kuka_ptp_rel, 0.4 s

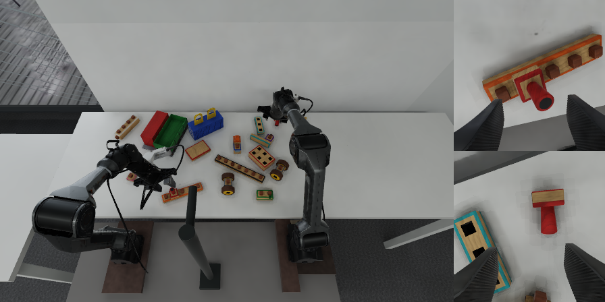R joints 8 129 -106 -8 52 27, 526 -254 71, 36 -6 -93, -28 -96 -4, 55. L joints -7 78 -41 -29 59 -1, 192 183 84, -4 -37 -93, 12 -92 37, 51. Camera -175 -37 889, 54 0 -84, 0 -100 0

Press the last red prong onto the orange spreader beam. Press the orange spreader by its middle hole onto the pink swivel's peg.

R: PTP_REL {A1 -0.56, A2 0.35, A3 -0.12, A4 -0.01, A5 -0.46, A6 -1.33}
R: GRIP(55.8)
L: PTP_REL {A1 -3.66, A2 0.29, A3 -0.45, A4 2.24, A5 -1.05, A6 8.45}
L: GRIP(51.9)
